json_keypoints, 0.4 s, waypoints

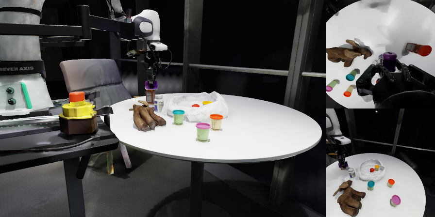R 512 238 129, 1 1 -100, 53 84 1, 46. Camera 95 -754 296, 42 87 -26, 90 -43 0
{"arm": {"points": [510.4, 237.5, 248.7, 494.1, 210.5, 128.3, 529.4, 266.3, 129.1]}}

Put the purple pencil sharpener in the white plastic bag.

{"arm": {"points": [637.1, 163.6, 238.4, 626.6, 156.2, 118.4, 647.1, 171.8, 118.4]}}
